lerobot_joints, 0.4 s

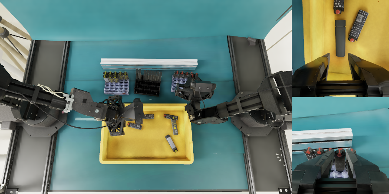R joints 9 18 42 -69 81 151, 150 -191 90, 95 -7 -30, -8 -100 -2, 19. L joints -8 2 34 10 43 -20, -24 113 64, 9 -21 -97, -99 -9 -7, 31. Camera -158 24 806, 29 -1 -96, 0 -100 1
{"right_j1.pos": 9.1, "right_j2.pos": 18.0, "right_j3.pos": 42.4, "right_j4.pos": -69.3, "right_j5.pos": 80.7, "right_j6.pos": 151.4, "right_grip.pos": 27, "left_j1.pos": -7.9, "left_j2.pos": 1.9, "left_j3.pos": 34.2, "left_j4.pos": 10.0, "left_j5.pos": 43.0, "left_j6.pos": -19.6, "left_grip.pos": 45}

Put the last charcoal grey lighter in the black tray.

{"right_j1.pos": 9.1, "right_j2.pos": 20.1, "right_j3.pos": 42.3, "right_j4.pos": -69.6, "right_j5.pos": 80.3, "right_j6.pos": 153.0, "right_grip.pos": 6, "left_j1.pos": -8.2, "left_j2.pos": 4.6, "left_j3.pos": 37.0, "left_j4.pos": 11.2, "left_j5.pos": 38.1, "left_j6.pos": -21.4, "left_grip.pos": 47}
